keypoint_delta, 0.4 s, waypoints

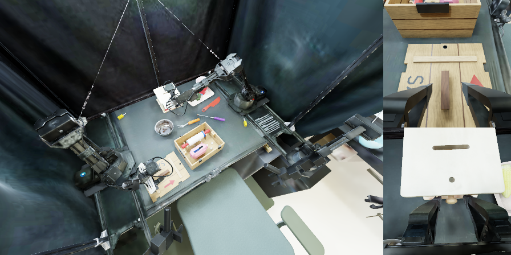R -135 764 666, -30 75 58, 88 -1 48, 41. L -162 780 193, 58 71 40, 56 0 -83, 42. Camera 837, 0 85 52, 100 0 0

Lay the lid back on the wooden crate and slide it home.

R543473464505499504498499499 L498525501497501506501500498
